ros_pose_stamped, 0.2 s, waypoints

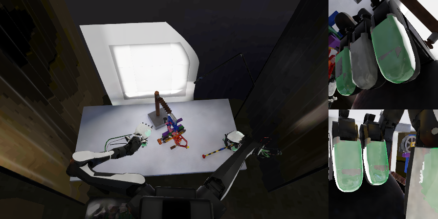R 358 -387 41, -32 70 -64, -91 -41 0, 7, tips 45 93 70, 49 60 74, 24 79 11, 36 79 -5, 51 78 -21. L 352 175 170, 9 -36 -93, 95 -26 19, 49, tips 19 -113 69, 21 -37 73, 16 -78 7, 32 -76 -5, 50 -74 -17. Camera -192 45 1306, 56 2 -83, 3 -100 0
right_pose: {position: {x: 0.3579, y: -0.3871, z: 0.0407}, orientation: {x: -0.760, y: 0.492, z: 0.357, w: 0.231}}
right_gripper: {position: 0.0070}
right_thumb: {thumb_x: 0.0451, thumb_y: 0.0933, thumb_z: 0.0705}
right_index: {index_x: 0.0486, index_y: 0.0601, index_z: 0.0742}
right_middle: {middle_x: 0.0243, middle_y: 0.0789, middle_z: 0.0107}
right_ring: {ring_x: 0.0361, ring_y: 0.0791, ring_z: -0.0055}
right_little: {little_x: 0.0508, little_y: 0.0777, little_z: -0.0207}
left_pose: {position: {x: 0.3518, y: 0.1751, z: 0.1701}, orientation: {x: 0.790, y: 0.583, z: -0.073, w: 0.176}}
left_gripper: {position: 0.0488}
left_thumb: {thumb_x: 0.0192, thumb_y: -0.1133, thumb_z: 0.0694}
left_index: {index_x: 0.0210, index_y: -0.0368, index_z: 0.0728}
left_middle: {middle_x: 0.0159, middle_y: -0.0776, middle_z: 0.0071}
left_ring: {ring_x: 0.0324, ring_y: -0.0764, ring_z: -0.0052}
left_little: {little_x: 0.0495, little_y: -0.0743, little_z: -0.0175}

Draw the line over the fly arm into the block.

right_pose: {position: {x: 0.3607, y: -0.3861, z: 0.0516}, orientation: {x: -0.758, y: 0.494, z: 0.358, w: 0.232}}
right_gripper: {position: 0.0000}
left_pose: {position: {x: 0.3517, y: 0.1756, z: 0.1695}, orientation: {x: 0.790, y: 0.583, z: -0.073, w: 0.174}}
left_gripper: {position: 0.0549}
left_thumb: {thumb_x: 0.0193, thumb_y: -0.1131, thumb_z: 0.0694}
left_index: {index_x: 0.0211, index_y: -0.0376, index_z: 0.0727}
